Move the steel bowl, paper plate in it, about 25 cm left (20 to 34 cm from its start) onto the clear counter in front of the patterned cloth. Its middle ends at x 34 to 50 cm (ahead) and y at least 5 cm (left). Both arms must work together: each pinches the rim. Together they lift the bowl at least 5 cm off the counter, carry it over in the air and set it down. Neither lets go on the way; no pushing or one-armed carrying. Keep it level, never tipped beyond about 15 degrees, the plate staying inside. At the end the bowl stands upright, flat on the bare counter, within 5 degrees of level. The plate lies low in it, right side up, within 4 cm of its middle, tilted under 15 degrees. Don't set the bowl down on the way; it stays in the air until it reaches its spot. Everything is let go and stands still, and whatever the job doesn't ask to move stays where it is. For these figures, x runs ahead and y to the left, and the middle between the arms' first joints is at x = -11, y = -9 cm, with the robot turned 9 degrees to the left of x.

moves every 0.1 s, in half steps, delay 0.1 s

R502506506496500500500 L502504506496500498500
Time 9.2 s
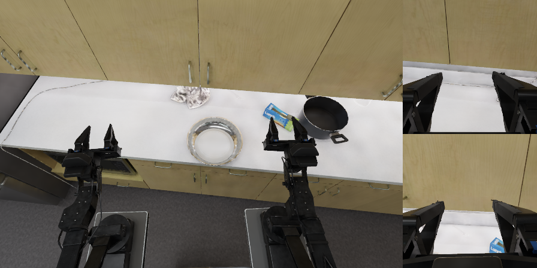C560 R571647355501493600600500499065 L419649350486492599599500514065

R504510510494502500500 L505506512494502498500
R507524524484502501500 L511514531486506493500
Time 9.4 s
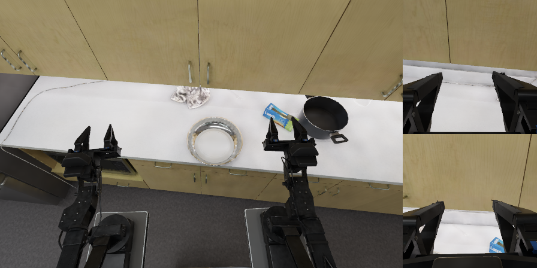C560 R571647355501494600600499499065 L419650351486493599599499514065

R510536537476504503500 L518518545480508491500
R514548549468504502500 L523526559474508491500
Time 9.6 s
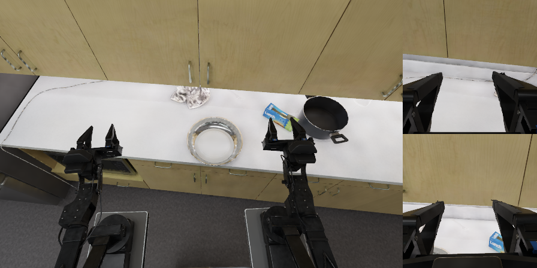C560 R571652358501502600600499499065 L420654354487501599599497513065

R515554553464506502500 L529530565473510489500
R516536539474506503500 L524522549478508491500
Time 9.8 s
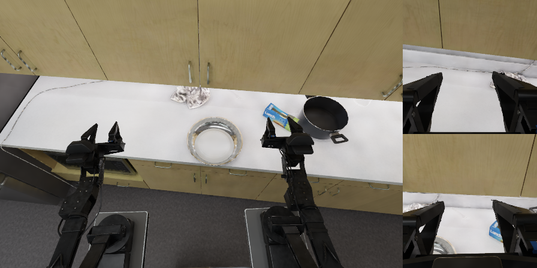C560 R571656361501511599600500499065 L422657358489508599599495511065

R516540537474506503500 L524524547478506491500
R518546539472506503500 L528530551476508491500
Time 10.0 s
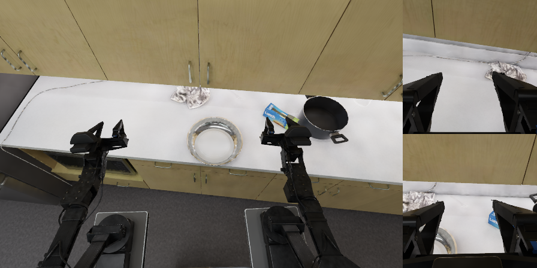C560 R572661365502520598600500498065 L424661362492516598599492510065

R518540535476506503500 L526526547480506493500
R519540531476506503500 L528528545480506493500
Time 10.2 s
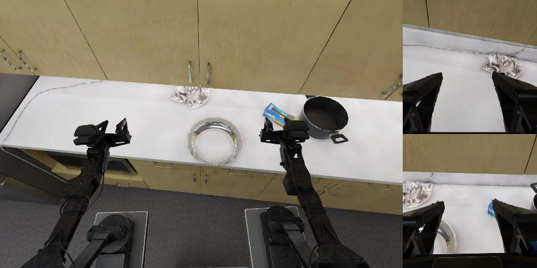C560 R573666368503530595600501497065 L426665366494525597599490509065

R520546533474506503500 L532532550476506491500
R519542529476504503500 L530528544480506493500
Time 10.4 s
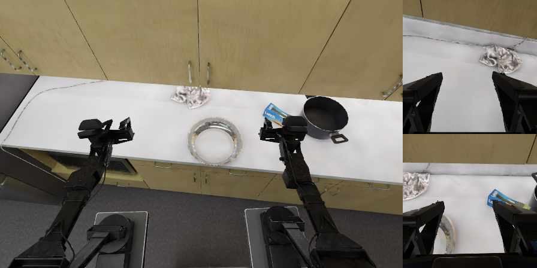C560 R574671370504538593600501496065 L428669369496532595599488508065

R519542529476504501500 L532534540480506493500
R517548527474504503500 L534538544478504493500
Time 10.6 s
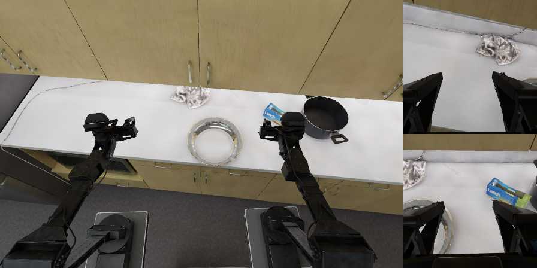C560 R575677373504546589600501495065 L430674373498540592599487507065

R517542525478504503500 L534534540480504493500
R515544523478504505500 L536534538480506495500
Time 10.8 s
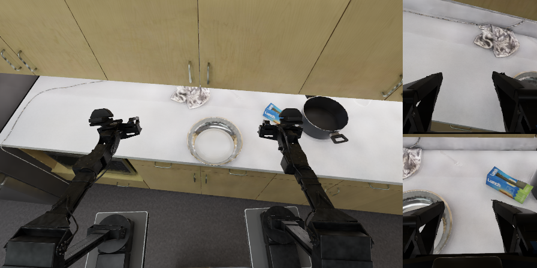C560 R575683374504554584600501494065 L433679376500547588599485508065

R511548523476502507500 L540540536478506495500
R511546523476502507500 L540538536480506495500
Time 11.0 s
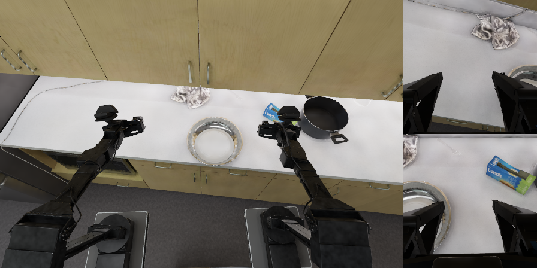C560 R576689376504561579600502494065 L436684378502554584598483508065

R503546520478502509500 L544542532480508493500
R499546520479500511500 L549544530480508493500
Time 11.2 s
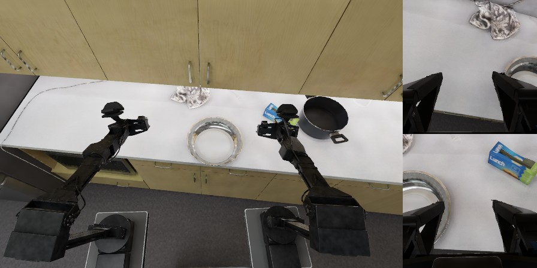C560 R576695377502568573600504494065 L439690381505560580598483507065

R497546520479498511500 L553546529478508491500
R501522516490500508500 L537520522488506493500
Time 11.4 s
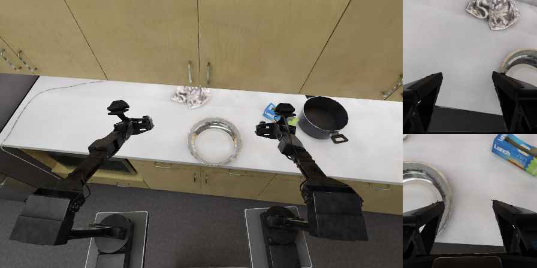C560 R575700378499574567600506495065 L443695382508566574598481507065

R499520516492498508500 L541522518488508495500
R495528518489496511500 L547530518486508493500
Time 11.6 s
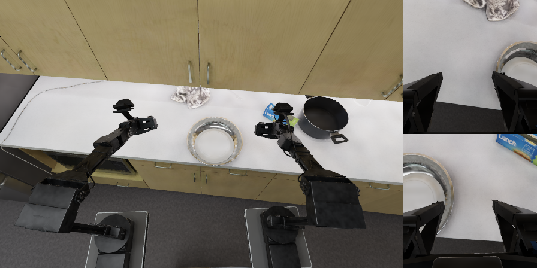C560 R573705379496578563600508496065 L446700384510571569597479507065

R491538520485496515500 L557540521482512491500
R497520516491500512500 L541520516490508494500
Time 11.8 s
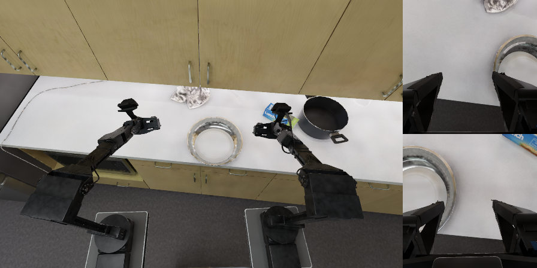C560 R572709380492580559599511498065 L450705384513575565597478506065

R493518516492500510500 L541520514490508494500
R491524520491498512500 L549528514488508493500
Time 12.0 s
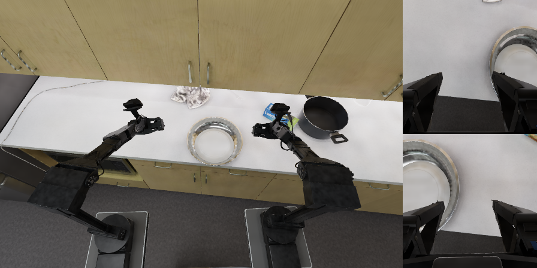C560 R571713381489583555599515498065 L454709385516578560597476505065

R487534519489494513500 L561540513484510491500
R493516518495496512500 L545518512492510494500
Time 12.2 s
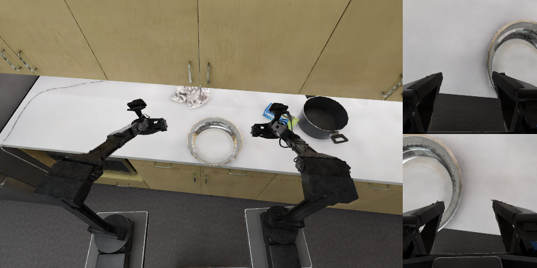C560 R569716381485585551598517500065 L457714385518581556597474505065

R495516516495498512500 L544520510492508494500
R493522518493500514500 L547526512490508492500
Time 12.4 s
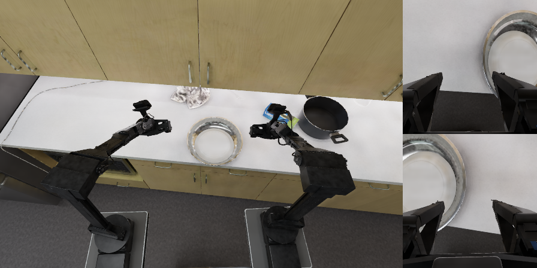C560 R568720382481586548598521501065 L461718385521583551596473504065

R489530519491498514500 L558540509486510491500
R495516516496498510500 L546518508492508494500
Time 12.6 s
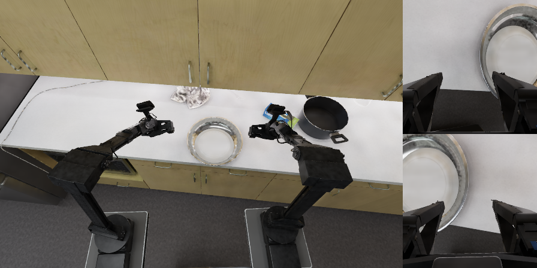C560 R566724382477587544597525501065 L464723385524585546596471504065

R497518514496498510500 L544520506492508496500
R495526514494498510500 L546526506490508494500
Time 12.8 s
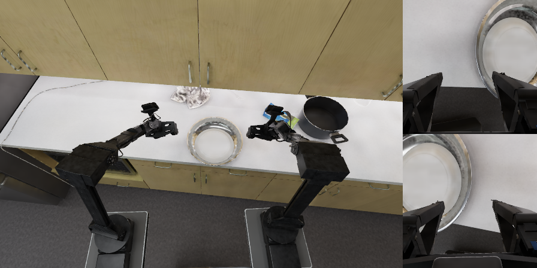C560 R565727383474587541596528501065 L468727384526587542595470504065

R493530514491500512500 L548536502488508493500
R497516514496500508500 L540522502492506496500
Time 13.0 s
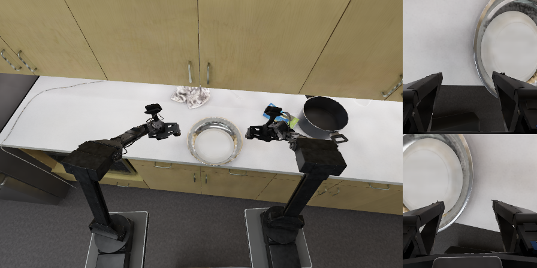C560 R564731383471588537595531501065 L471732384528589537595469504065

R499512512498500506500 L534512504496506496500
R502510510498500506500 L530508505496504496500
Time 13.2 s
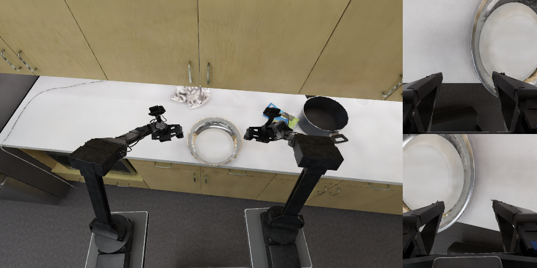C560 R563735383469588534594533500065 L474736383529590533595468504065

R504508510 L526506505498504498500
R504502510500500504500 L524502507498504498500
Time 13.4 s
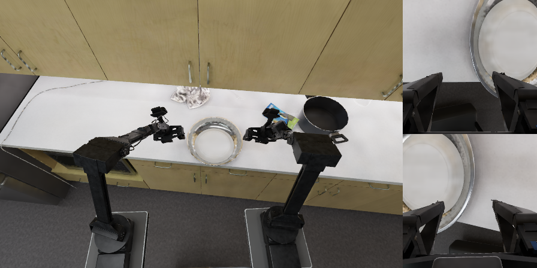C560 R562738382467589532594535500065 L475739382530591529595468504065

R506500510500502504500 L524496507
R505494512 L520494507500504498500
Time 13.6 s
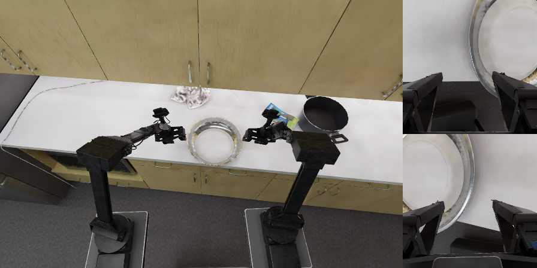C560 R562739382466589531593536500065 L476741382530591528595468504065

R508490510 L515484511
R509488512502500500500 L515484511
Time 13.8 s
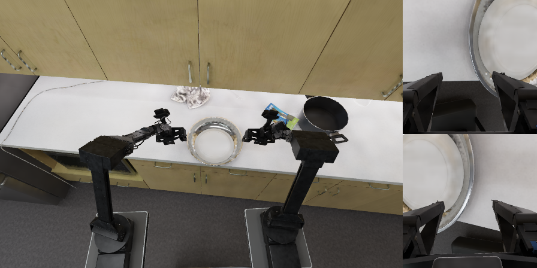C560 R561740382466589530593536499065 L477743381530592526595468504065

R507492512 L516488509504502496500
R508494510502500502500 L520488509502502496500
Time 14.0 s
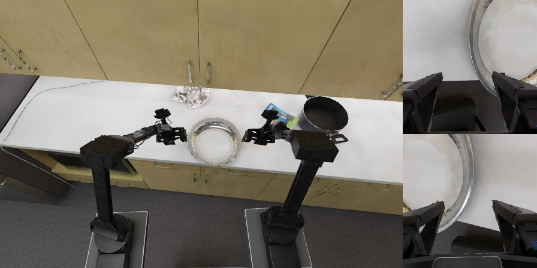C560 R561741382465589529593536499065 L478743381530592525595468504065

R506492510 L518488509
R506488510 L513482511
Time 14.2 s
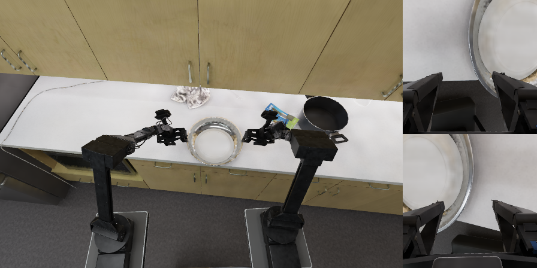C560 R561742382465589528593537499065 L478745381531592524594467505065

R509484512 L511476513506502498500
R508482510 L511474513506502498500
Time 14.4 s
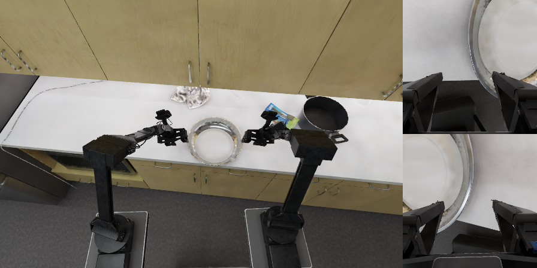C560 R561743382464589528593537499065 L478745381531592524594467505065

R509482510 L511474513506502498500
R509482512 L511474511506502498500
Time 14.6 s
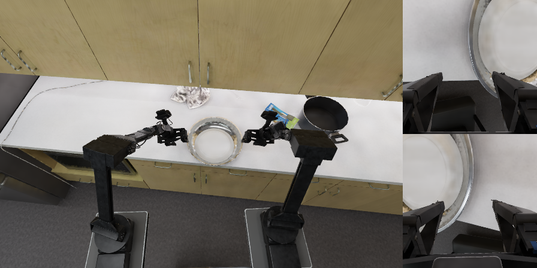C560 R561743382464589528593537499065 L479745381531592524594467504065

R508482510 L509478510506500498500
R504484510 L506480508
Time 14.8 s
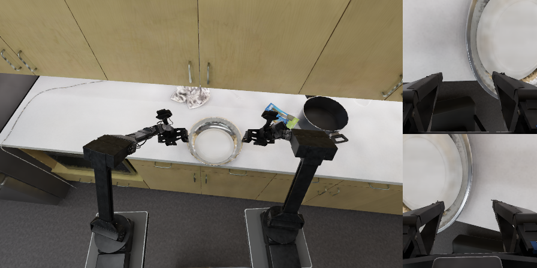C560 R562742383464589529593537499065 L479745381531592524594467504065

R502488506 L502482508
R500492502 L502486506
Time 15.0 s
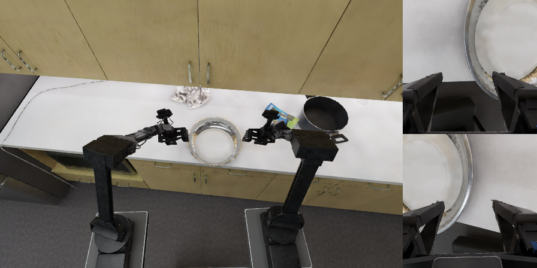C560 R562741383464589529593537499065 L480744382531592525594467504065

L500494504
hold
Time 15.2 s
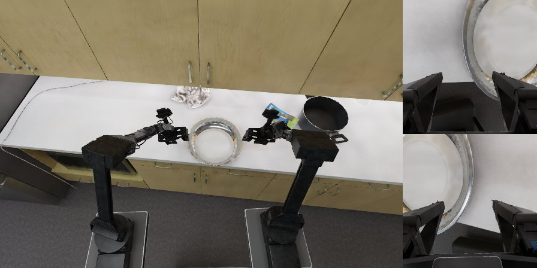C560 R562741383464589530593537499065 L480743382531591526594467503065

hold
hold
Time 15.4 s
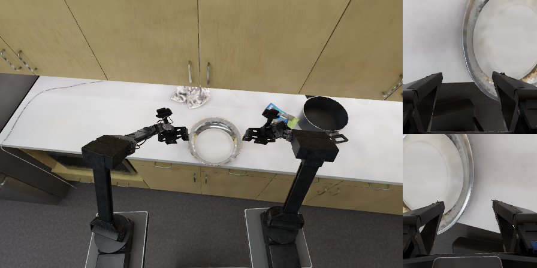C560 R562740384464589530593537500065 L480742382531591526594467503065

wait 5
R498508506498500500495 L502508504500500500494
R495516512498502500495 L502516510500500500494
R489540527498502500481 L507540522498500500481
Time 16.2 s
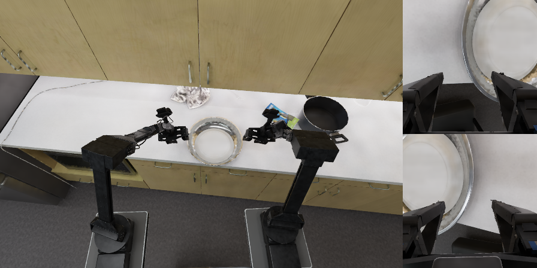C560 R562740384465589530593537500062 L480742383532591527594466503062

R482562539496502502484 L511568529496502502484
R481552527496500502492 L505560520496502502492
